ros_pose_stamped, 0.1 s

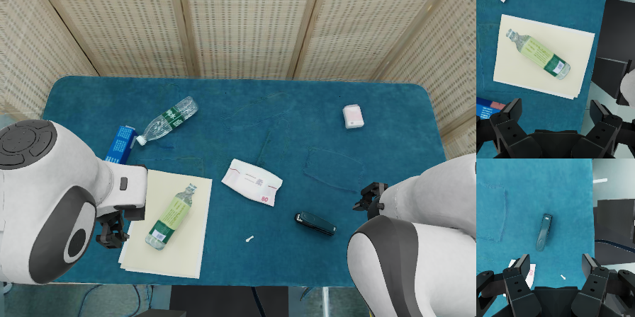R 337 -259 280, 0 6 -100, -100 7 0, 65. L 329 234 280, -6 2 -100, -99 -13 6, 85. Camera 240 -7 878, 36 2 -93, 6 -100 0
right_pose: {position: {x: 0.3370, y: -0.2588, z: 0.2801}, orientation: {x: -0.681, y: 0.731, z: 0.021, w: 0.019}}
right_gripper: {position: 0.0649}
left_pose: {position: {x: 0.3292, y: 0.2338, z: 0.2800}, orientation: {x: 0.751, y: -0.660, z: -0.030, w: 0.013}}
left_gripper: {position: 0.0849}

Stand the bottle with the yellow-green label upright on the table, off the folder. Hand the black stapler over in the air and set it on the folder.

right_pose: {position: {x: 0.3472, y: -0.2689, z: 0.2249}, orientation: {x: -0.647, y: 0.758, z: 0.053, w: 0.064}}
right_gripper: {position: 0.0640}
left_pose: {position: {x: 0.3489, y: 0.2194, z: 0.2488}, orientation: {x: 0.812, y: -0.579, z: -0.074, w: 0.000}}
